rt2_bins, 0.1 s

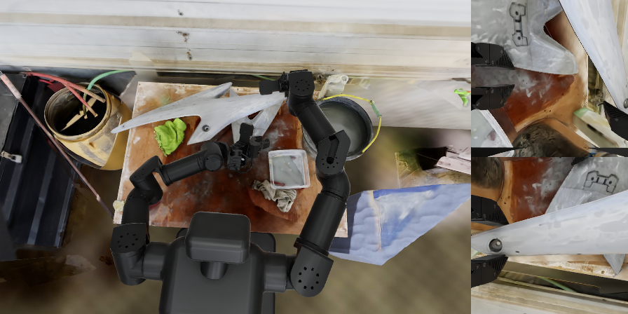R 693 -241 173, 25 -11 -96, 96 14 24, 46. L 518 -149 64, 54 -43 -72, -35 -89 28, 25. Camera 61 -46 1273, 29 1 -96, 7 -100 1

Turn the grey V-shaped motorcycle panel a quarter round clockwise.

0 128 128 128 128 128 128 232 122 139 129 143 138 134 97
